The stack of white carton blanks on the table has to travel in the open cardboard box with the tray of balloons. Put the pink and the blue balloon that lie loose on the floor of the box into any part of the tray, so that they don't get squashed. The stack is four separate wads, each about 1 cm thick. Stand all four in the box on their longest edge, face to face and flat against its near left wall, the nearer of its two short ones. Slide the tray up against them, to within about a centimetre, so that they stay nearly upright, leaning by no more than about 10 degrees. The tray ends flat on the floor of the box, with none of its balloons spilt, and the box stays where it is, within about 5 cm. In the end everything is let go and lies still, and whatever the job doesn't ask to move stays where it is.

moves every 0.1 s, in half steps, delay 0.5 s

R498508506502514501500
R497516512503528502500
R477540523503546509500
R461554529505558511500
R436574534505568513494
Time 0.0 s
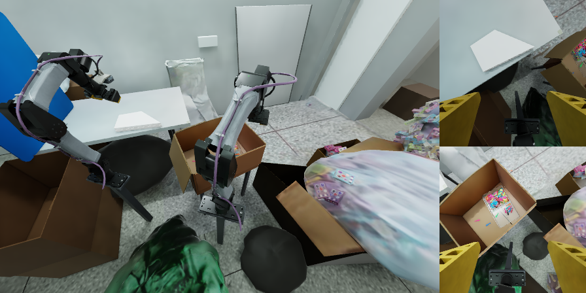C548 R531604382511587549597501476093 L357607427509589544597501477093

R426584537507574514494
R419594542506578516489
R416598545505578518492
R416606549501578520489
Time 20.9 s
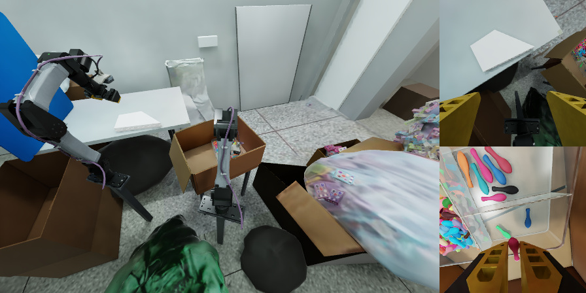C548 R509705412502600500509499400012 L357607427509589544597501477093

R514506500501498491500
R513502502503498492500
R514500500501498491500
R514500500501498491500
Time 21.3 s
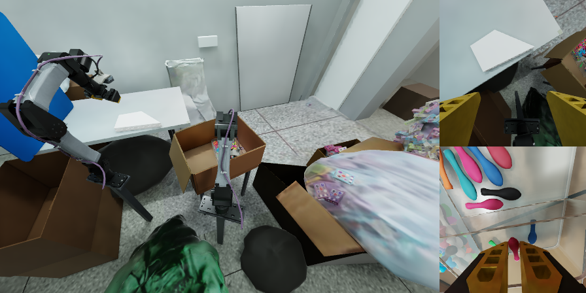C548 R509716410502600499511498401012 L357607427509589544597501477093

R514500497501498491500
R513500499500498493500
R509500497
R507500497
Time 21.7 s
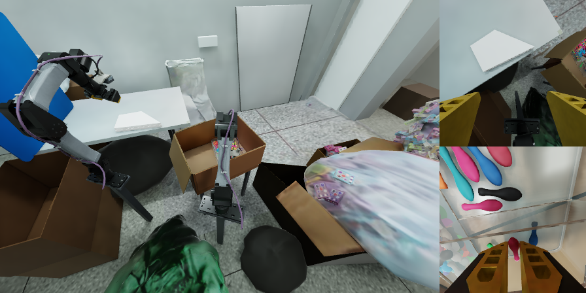C548 R509718410502600499511499401012 L357607427509589544597501477093

R504500498
hold
hold
hold
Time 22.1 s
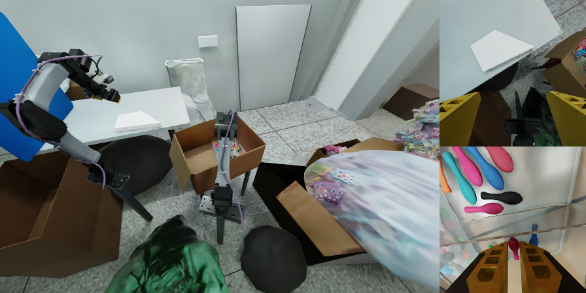C548 R510718411505600499512499401012 L357607427509589544597501477093

R499500497500500500517
R501500498500500500517
R500500500500500500510
hold
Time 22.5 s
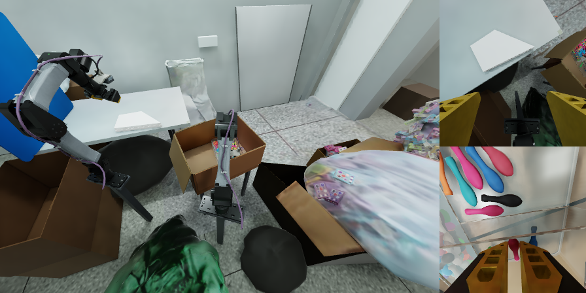C548 R511718411506600499513498401012 L357607427509589544597501477093

hold
hold
R499482494497500501500 L495504518503496499500
R498468484493500500500 L490510537506490499500
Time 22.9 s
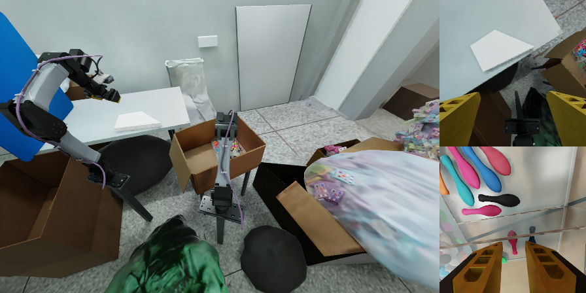C548 R511718410506600499513498401028 L357607427509589544597501477093

R499428477490500500500 L480530569506482499500
R499386470487500501500 L472548595506474499500
R497336476489500502500 L460568620504466498500
R496308481492500502500 L450580635504460501500
R492304494498500506500 L443586640504458501493
R486310503503500509500 L443588640503458502493
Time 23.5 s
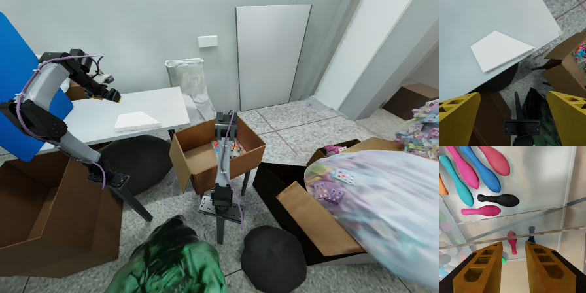C548 R511718409506600497513497401028 L357608429509589545598501478093

R470334523519498522500 L442588635502456501492
R451352540532496534500 L442582635501456503495
R431374555550490551505 L443570638505456503494
R416382571565484561505 L441566637507458504500
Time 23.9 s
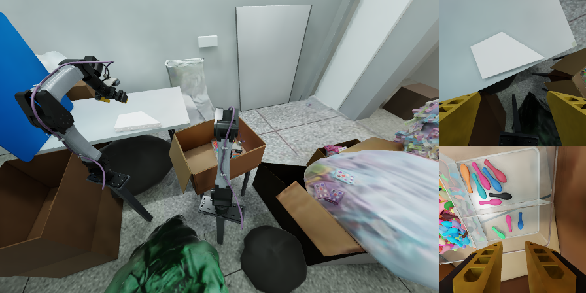C548 R511697409506600497513496401028 L353621445505591542600498492092

R409380574576478566512 L442566628504462505494
R406378571583472566510 L445570620501466506495
R405366559587464564513 L450566606501474506494
R408348551591458562509 L454566590499480504500
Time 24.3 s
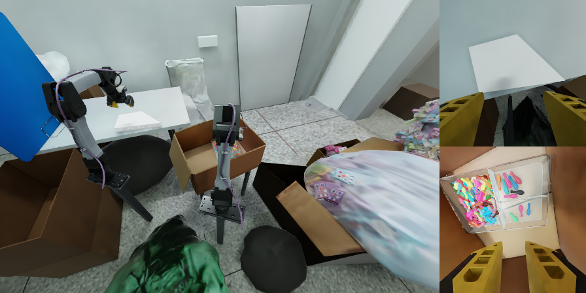C548 R509675415499600509513509401029 L347640463498594535599498511081

R411332531594452557514 L460558567497486505500
R414320517597448553510 L464550550495490504500
R417316487598442547513 L470538530495492504500
R419314467600436541509 L475528519497494505500
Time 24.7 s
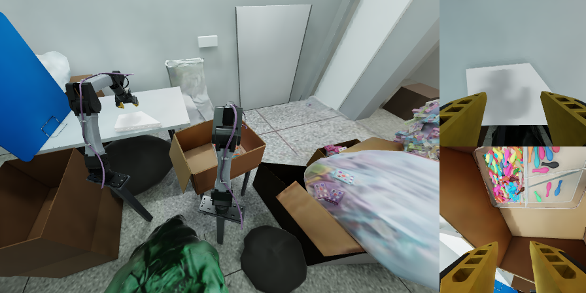C548 R500663421473590535512539409043 L341654484493594534596498526074

R425320440599434536514 L478518504494494506500
R430326421599430528510 L481510499495496504500
R440348411589436522513 L483510493494496506500
R448368409581442516509 L483512489492496504500
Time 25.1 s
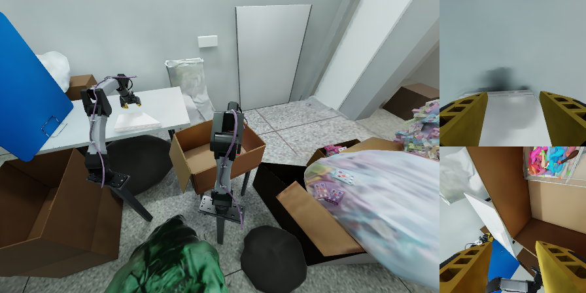C548 R490649424446563556511571430060 L337663498491593536595497531072

R461400423564454509514 L483512489492496504500
R472424438547466505510 L482512490494496506500
R479440457535476502505 L484510492495496504500
R484450467528480502500 L489510495496496502500
